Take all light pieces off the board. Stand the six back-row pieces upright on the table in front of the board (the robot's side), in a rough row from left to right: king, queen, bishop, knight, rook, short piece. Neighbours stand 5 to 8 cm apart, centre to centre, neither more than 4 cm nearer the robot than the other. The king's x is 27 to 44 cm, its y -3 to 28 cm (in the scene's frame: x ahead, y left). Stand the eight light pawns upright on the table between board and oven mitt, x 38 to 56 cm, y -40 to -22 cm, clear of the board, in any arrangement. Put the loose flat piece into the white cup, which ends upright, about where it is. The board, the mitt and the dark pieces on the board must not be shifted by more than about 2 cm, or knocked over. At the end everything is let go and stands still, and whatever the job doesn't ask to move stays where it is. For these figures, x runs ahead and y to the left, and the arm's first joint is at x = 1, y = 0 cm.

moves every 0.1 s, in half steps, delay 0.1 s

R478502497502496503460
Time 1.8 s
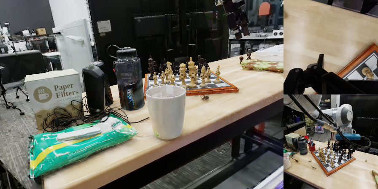C519 R604521449527595482431506428088e616430348

R452502493505492506460
R424504489507486512460
R405506486509482516467
R411504484509484516477
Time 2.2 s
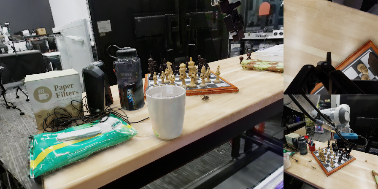C519 R596522449525596485435505424055e616430348

R411502482510484517487
R410500480510484517500
R406500481512482519500
R425500484509484516500
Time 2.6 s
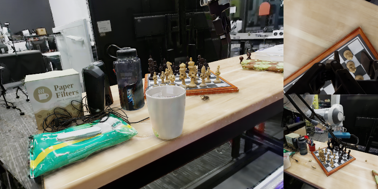C519 R582522447519598490441503420042e616430346

R425500484509484516500
R420500483509484518500
R410500483508482521500
R428500484508484517500
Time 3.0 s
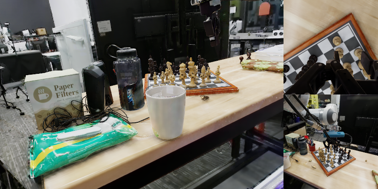C519 R571523445514599493445502416042e616430345

R431500484506484515500
R435500486506484515500
R436498488506484515500
R443498488505486514500
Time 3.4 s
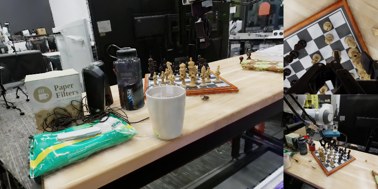C519 R561524443509600496451501413042e615430345

R452498489505488514500
R460500493504490512500
R465500494503492510500
R469498496504492509500
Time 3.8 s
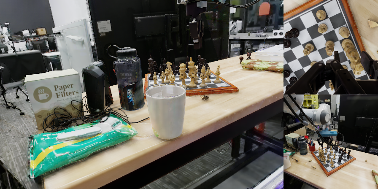C519 R554524441505600498455500411042e615430345

R472498496503492508500
R472500496503492508500
R472500496503494508500
R474500499503494508500
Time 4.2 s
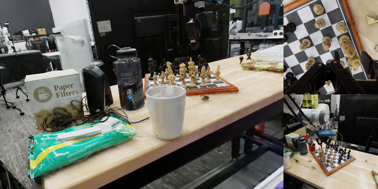C519 R551524441503600499457500410042e615430345

R480502500503494508500
R486502501502496506500
R488502501502496506500
R490500500502496506500
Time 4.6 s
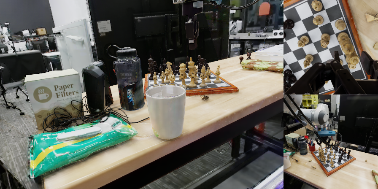C519 R549524440502600499458500409042e615430345

R491500502502496506500
R491500502501496504500
R493500500
R496500501
hold
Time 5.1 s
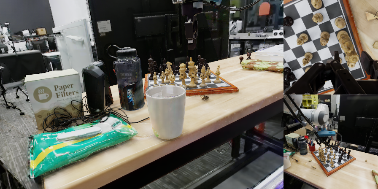C519 R548524441500600499459500409042e615430345

hold
hold
hold
R496516495
R493534490
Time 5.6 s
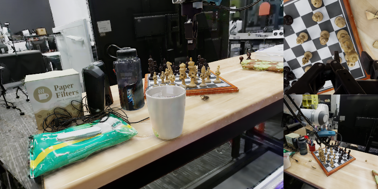C519 R548524441500600500460500408042e615430345

R494560492
R496574495
R497564500
R498558501
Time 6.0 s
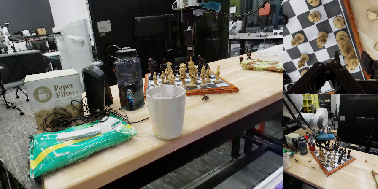C519 R548533439500600500461500408042e614430346

R497548502
R497544502
R497538502
R497532502
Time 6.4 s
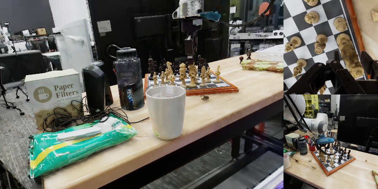C519 R548539439500600500460500408042e612430348

R497526502
R497524502
R498522501
R498522501
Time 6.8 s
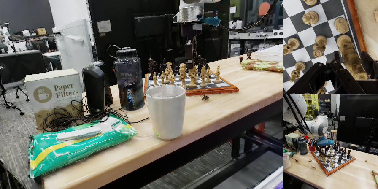C519 R547543439500600500460500408042e611431349

R498520501
R497514502
R497510502
R497506502
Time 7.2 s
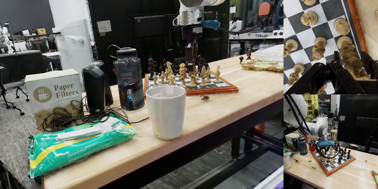C519 R548545439500600500460500408042e610431350

R497504502
R497504502
R497504502
R497504502
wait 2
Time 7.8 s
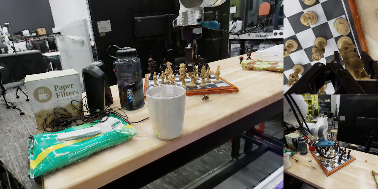C519 R547546439500600500460499408042e610431350

hold
hold
R498496501
R498496501
R500496503500502500460
